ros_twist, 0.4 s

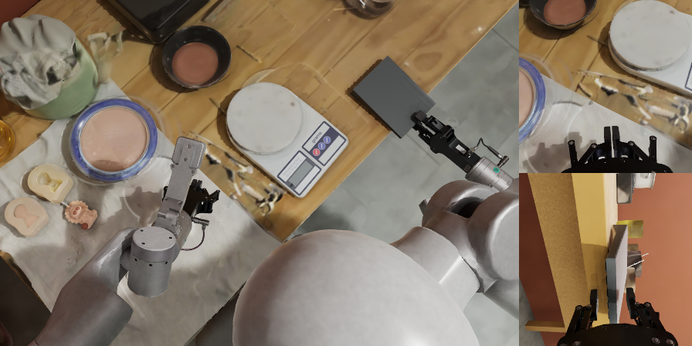R 159 -460 6, 99 2 -11, 11 0 99, 34. L 352 -30 98, 35 -52 -78, -84 -54 -2, 2. Camera 110 40 1067, 18 -17 -97, -69 -73 0

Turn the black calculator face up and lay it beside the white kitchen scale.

right_twist: {linear: {x: 0.019, y: -0.001, z: -0.001}, angular: {x: 0.00, y: 0.00, z: 0.00}}
right_gripper: {position: 0.030}
left_twist: {linear: {x: 0.000, y: 0.000, z: 0.000}, angular: {x: 0.00, y: 0.00, z: 0.00}}
left_gripper: {position: 0.003}
